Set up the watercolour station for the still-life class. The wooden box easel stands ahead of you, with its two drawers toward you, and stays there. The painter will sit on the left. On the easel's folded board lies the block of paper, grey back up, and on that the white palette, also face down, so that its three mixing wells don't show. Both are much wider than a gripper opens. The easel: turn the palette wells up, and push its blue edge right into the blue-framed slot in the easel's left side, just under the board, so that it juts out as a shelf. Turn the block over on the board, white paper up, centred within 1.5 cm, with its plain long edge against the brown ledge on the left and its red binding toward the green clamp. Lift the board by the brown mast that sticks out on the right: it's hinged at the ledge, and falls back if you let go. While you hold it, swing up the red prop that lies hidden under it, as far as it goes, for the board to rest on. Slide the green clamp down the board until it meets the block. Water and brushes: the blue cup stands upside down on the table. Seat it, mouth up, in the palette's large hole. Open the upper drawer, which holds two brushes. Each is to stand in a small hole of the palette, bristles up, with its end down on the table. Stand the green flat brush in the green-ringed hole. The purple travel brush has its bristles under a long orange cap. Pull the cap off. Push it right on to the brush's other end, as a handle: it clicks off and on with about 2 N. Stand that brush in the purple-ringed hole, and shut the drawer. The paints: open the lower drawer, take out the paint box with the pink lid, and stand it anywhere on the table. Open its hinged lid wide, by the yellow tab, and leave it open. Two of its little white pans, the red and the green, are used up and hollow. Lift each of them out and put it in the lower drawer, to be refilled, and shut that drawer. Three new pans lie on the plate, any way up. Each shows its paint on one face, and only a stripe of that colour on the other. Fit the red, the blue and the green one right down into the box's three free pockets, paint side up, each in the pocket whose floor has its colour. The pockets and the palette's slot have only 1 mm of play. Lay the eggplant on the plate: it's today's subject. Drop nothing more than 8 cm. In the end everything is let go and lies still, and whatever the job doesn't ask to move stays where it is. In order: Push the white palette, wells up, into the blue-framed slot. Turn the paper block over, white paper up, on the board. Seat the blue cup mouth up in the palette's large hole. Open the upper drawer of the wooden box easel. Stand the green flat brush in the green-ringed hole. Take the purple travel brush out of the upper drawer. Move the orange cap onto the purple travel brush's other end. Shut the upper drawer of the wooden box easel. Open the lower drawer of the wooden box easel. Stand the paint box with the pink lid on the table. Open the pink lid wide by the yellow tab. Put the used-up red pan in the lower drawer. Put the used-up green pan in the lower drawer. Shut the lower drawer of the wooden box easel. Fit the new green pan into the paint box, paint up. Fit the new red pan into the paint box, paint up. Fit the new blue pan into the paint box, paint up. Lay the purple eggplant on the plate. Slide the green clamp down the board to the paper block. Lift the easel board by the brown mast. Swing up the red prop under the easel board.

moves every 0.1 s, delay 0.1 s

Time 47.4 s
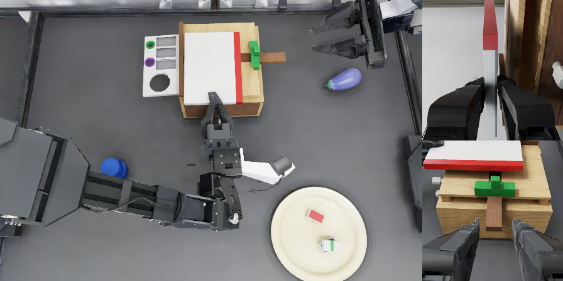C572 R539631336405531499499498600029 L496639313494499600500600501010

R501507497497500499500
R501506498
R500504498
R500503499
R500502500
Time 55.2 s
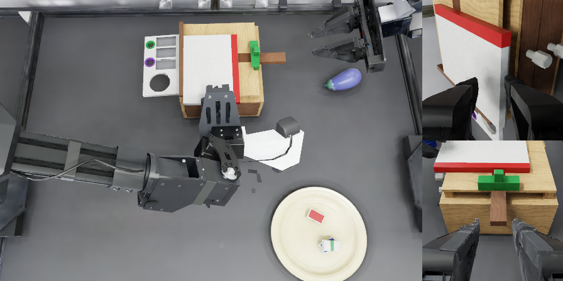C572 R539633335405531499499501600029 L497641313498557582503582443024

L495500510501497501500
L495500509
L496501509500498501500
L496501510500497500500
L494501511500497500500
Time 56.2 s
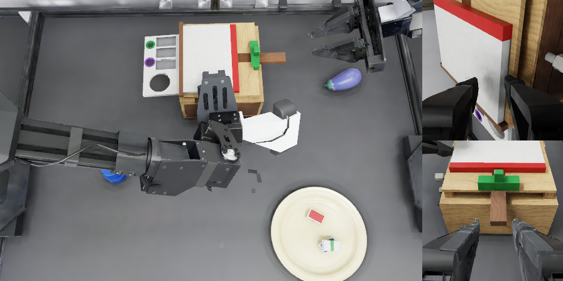C572 R539633335405531499499501600029 L495641318495557582505582443024

L498500502
L498500502
L498500502
L498500501
hold
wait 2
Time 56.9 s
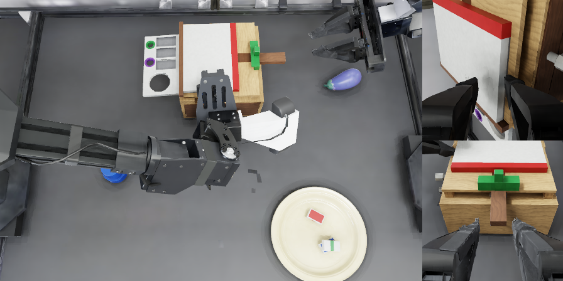C572 R539633335405531499499501600029 L495641318494557582505582443024

hold
R498494495502499495500 L499489488
R497488491503498489500 L499479477
R495484489505497488500 L499476474
R495487481506497485505 L498481473504509497500
R496491476507499482505 L493486477508516494500
R498495468508501480506 L489494483509520492500
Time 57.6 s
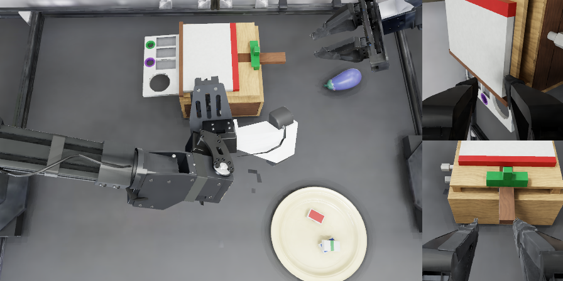C572 R539630330413550499499499600033 L492634311500553585504585447024

R499499463509502479500 L487501486508522492500
R500498463512504484500 L486505488505523492506
R499495465515504488500 L485507488503524492506
R497491465517505497506 L484508488500524492506
R495489463518505505506 L483510487497523493500
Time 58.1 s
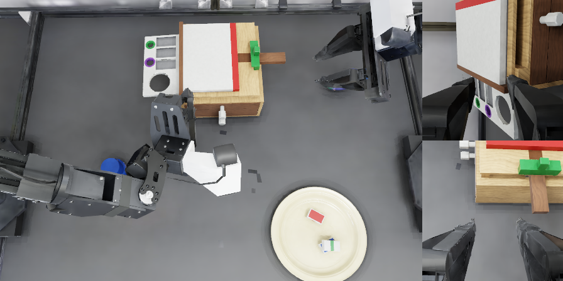C572 R538627317426566513505486599037 L486635308532545584502588452030

R494488461515503513508 L483511486494522493500
R493487461512501518505 L482511487491521493500
R494488461508500520506 L480512488489520494505
R494490461504499521500 L478514489487518494505
R492489462501497521506 L477515488484516496505
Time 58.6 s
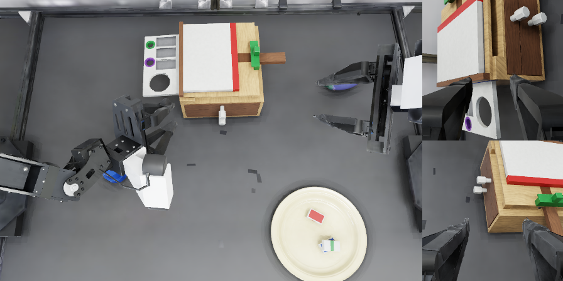C572 R534621299413542527516473595049 L477638302564548560499579439036

R490488463500495521500 L476516488483515498500
R491487465498493521505 L473518487481513502505
R493487467495491520500 L471519486481511504500
R495489470492489518500 L469520485480509508505
R496492471491487515500 L467521484480508511500
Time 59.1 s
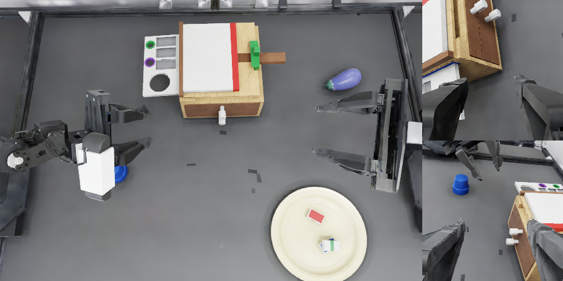C572 R531614286403516519516485598055 L467641298574558535489561421042

R496495472491486513505 L467520484479507512505
R497496472490485512505 L468519484479506512500
R499499481494490507500 L470519486479505513506
R501502491498495502500 L472519487479504514500
R502505497 L482515491486503511500
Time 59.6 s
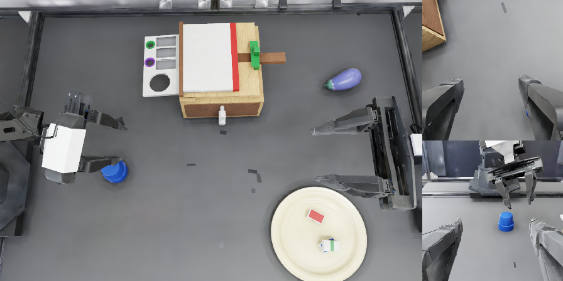C572 R529610277400499501501501600059 L454647292566574507475532408050

R502505498 L484513491490503511500
R501505498 L486512491491503512500
R501505499 L486510492491503512500
R501504499 L491508496493502509500
R501502499 L494506496495502508505
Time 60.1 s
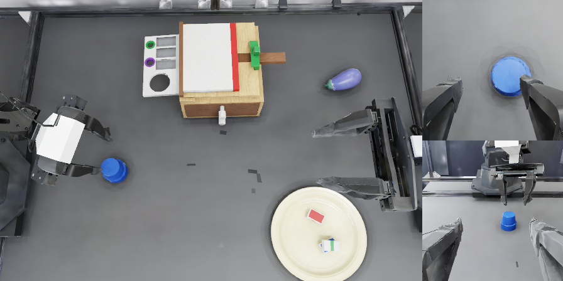C572 R529611276400500500500501600059 L445651288553584493468512406051

L495505497496502509505
L495506496496503509500
L495506497496503509500
L495506497496502509500
L497506497496502508500
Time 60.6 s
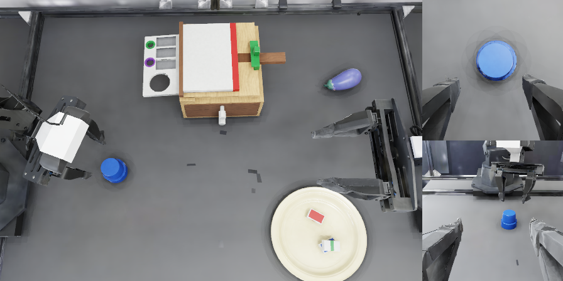C572 R529611276400500500500501600059 L441652287543589487465504406056

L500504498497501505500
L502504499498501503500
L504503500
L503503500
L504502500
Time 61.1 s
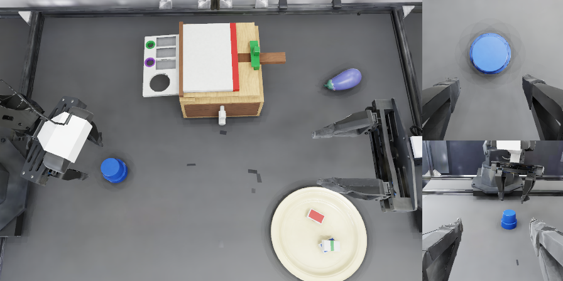C572 R529611276400500500500501600059 L440653287540591486464501407056

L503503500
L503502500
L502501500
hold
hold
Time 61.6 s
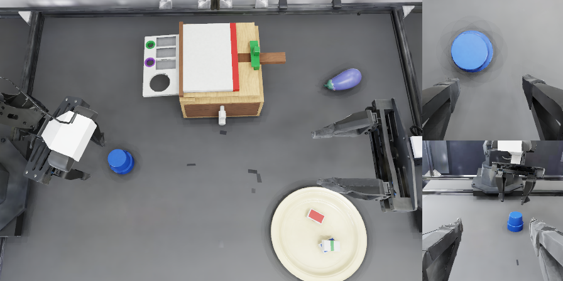C572 R529611276400500500500501600059 L441653287539591485464500407056

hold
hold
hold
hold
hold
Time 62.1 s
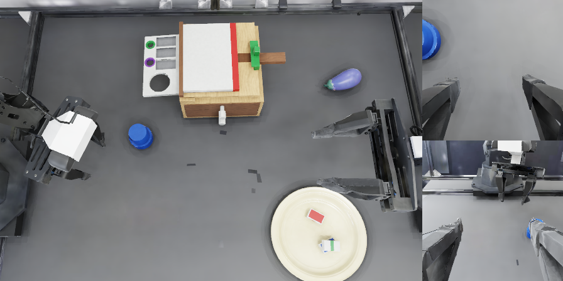C572 R529611276400500500500501600059 L441653287539591485464500407056

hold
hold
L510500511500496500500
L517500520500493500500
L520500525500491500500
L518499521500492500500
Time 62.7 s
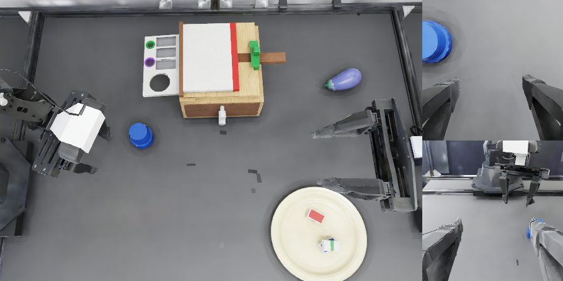C572 R529611276400500500500501600059 L445653291539591486468500405056

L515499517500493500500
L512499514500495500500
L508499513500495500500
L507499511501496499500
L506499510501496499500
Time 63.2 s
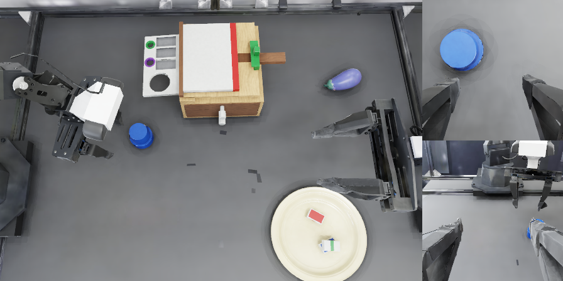C572 R529611276400500500500501600059 L450654298540591490476499403056

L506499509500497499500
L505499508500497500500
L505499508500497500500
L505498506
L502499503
